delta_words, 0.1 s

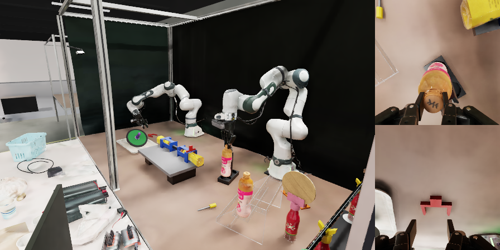R -462 671 2217, 58 68 -44, 57 3 82, 48. L 254 501 1246, 0 100 0, -38 0 92, 30. Camera 755, 0 28 96, 100 0 0

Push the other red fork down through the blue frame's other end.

R left 3 down 8 away 5 tipaway 3 ccw 1 tipleft 1 open 1 L right 0 tipaway 0 close 30
